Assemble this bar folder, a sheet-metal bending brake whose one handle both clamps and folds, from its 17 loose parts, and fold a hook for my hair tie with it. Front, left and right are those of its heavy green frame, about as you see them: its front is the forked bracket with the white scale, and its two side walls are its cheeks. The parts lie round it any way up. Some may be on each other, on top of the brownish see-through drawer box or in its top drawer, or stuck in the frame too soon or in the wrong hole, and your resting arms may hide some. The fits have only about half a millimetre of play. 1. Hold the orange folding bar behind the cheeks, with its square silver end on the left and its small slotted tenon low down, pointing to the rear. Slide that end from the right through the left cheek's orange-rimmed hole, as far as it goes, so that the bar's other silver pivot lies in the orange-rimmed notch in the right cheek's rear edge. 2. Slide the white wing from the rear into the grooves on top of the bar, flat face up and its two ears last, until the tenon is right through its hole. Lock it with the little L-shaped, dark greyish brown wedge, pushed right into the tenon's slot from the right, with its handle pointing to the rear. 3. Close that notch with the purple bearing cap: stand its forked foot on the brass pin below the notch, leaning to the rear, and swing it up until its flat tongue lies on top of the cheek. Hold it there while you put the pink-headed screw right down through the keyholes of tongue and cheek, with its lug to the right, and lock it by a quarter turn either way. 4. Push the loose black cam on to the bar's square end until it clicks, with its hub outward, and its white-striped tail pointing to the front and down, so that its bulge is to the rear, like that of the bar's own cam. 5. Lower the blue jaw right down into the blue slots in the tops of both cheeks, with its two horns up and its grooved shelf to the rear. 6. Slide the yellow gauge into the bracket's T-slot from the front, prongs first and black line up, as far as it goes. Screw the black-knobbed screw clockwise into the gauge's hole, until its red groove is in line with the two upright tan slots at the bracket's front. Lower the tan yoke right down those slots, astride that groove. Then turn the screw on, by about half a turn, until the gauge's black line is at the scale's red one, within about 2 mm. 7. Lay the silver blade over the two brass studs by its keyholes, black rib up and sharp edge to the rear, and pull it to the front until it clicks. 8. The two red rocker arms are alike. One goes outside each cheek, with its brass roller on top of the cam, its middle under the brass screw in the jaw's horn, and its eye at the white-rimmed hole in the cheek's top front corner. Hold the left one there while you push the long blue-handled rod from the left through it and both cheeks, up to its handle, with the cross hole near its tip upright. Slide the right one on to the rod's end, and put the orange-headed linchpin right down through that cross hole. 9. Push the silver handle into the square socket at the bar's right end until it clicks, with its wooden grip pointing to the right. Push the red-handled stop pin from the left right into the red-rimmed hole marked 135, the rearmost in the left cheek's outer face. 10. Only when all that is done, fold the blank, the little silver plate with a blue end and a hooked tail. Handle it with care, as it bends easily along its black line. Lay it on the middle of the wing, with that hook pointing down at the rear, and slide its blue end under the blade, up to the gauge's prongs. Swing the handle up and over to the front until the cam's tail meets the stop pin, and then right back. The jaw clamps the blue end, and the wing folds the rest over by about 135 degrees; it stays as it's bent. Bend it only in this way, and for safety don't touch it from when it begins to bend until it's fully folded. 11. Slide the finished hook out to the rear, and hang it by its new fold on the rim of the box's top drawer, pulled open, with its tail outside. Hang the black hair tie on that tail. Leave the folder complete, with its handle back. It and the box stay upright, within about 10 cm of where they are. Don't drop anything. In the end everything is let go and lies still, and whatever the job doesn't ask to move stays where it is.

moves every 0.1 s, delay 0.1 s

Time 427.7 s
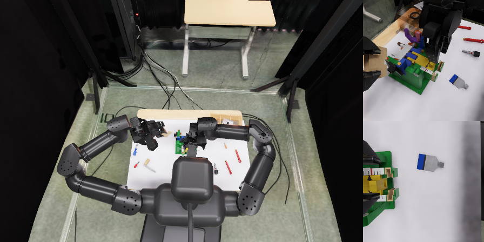C563 R515801354487599490401488511040e600725335 L479773369557580518429559462024e385722302

R518501486488509513500
R518503486488510513500
R518503485488510512500
R518504486488511512500
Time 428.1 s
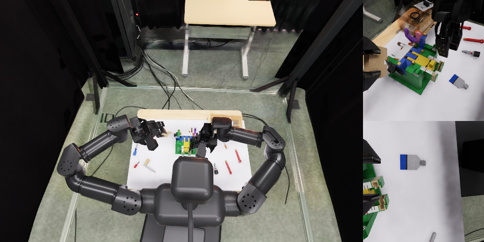C563 R522801349466591477408473527041e614730327 L479773369557580518429559462024e385722302

R517504487488512512500
R518505487488512511500
R517506487489513511500
R517507488489513511500
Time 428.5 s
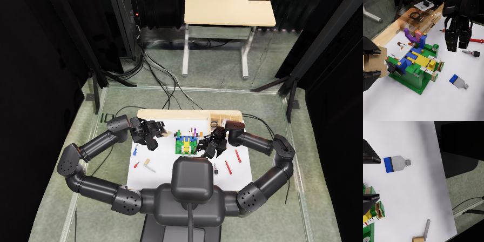C563 R528801344447580471420463547041e624734317 L479773369557580518429559462024e385722302

R517507487489513510500
R516507489489514509500
R516507489489515509500
R515507488489515509500
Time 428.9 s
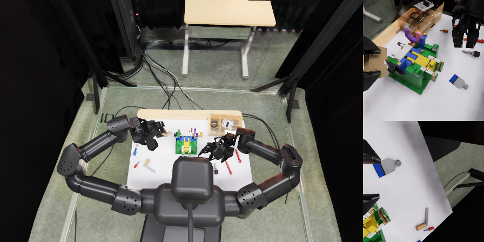C563 R534803340430566473437460566041e631736306 L479773369557580518429559462024e385722302

R515508487489515508500
R514508488489515507500
R513507488489516506500
R512507489490516506500
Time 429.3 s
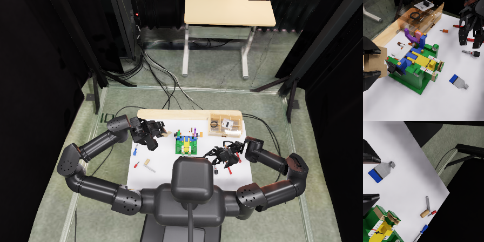C563 R540805336417553483461465585041e636737294 L479773369557580518429559462024e385722302

R512507489490516506500
R512507489490517506500
R512507489490517505500
R511507489489517504500
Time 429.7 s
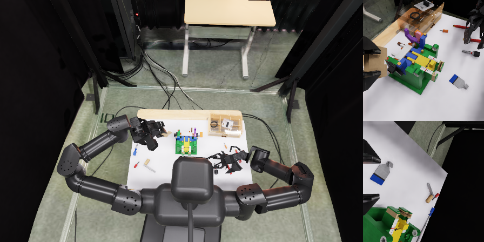C563 R544807334410544498486474595041e640736285 L479773369557580518429559462024e385722302

R511507490489517503500
R510507490490517502500
R509507490490517502500
R509507490490517502500
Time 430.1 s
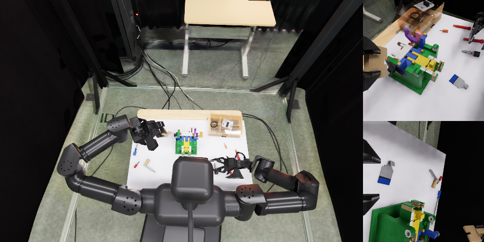C563 R548809332410541513508485599041e641734277 L479773369557580518429559462024e385722302

R509507491489517501500
R508507491489517500500
R507505492490517499500
R507505491490517499500
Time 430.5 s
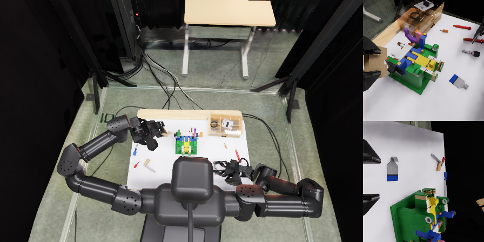C563 R552811330415544530533499595041e642731270 L479773369557580518429559462024e385722302

R506505492489516499500
R505506492489516498500
R505504494489516497500
R504504493489516496500
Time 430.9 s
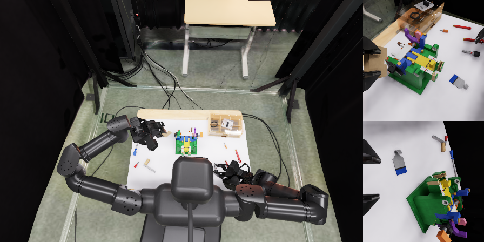C563 R555814328426551543555511583041e642727263 L479773369557580518429559462024e385722302

R504503494489515496500
R503503494489515496500
R503503496489515494500
R502502497489514494500
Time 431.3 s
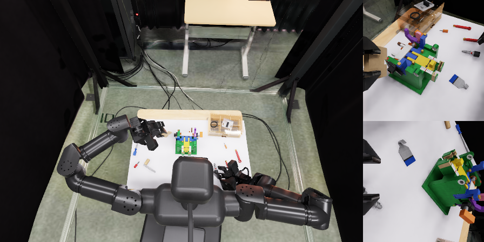C563 R557816326441564549574518565041e642725260 L479773369557580518429559462024e385722302

R501500498490513494500
R501500499489512493500
R499500499489511493500
R498499501490511493500
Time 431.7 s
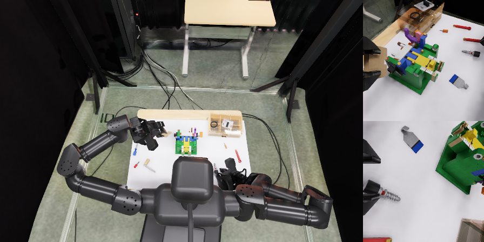C563 R559818324459578547587519545041e642725261 L479773369557580518429559462024e385722302

R499500500489511492500
R498500501488510492500
R497499502488508492500
R498499503488508491500
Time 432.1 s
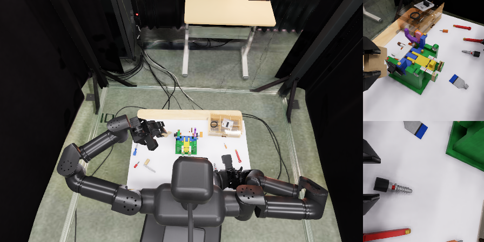C563 R560819323476590536595515526041e642729271 L479773369557580518429559462024e385722302

R499499504487508490500
R499499504487507491500
R498499505489506492500
R499500505490505492500
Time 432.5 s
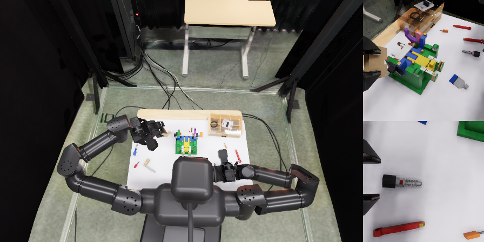C563 R561819322493598519599505513041e640734284 L479773369557580518429559462024e385722302

R498500504494502496500
R498500505
R500500502
hold
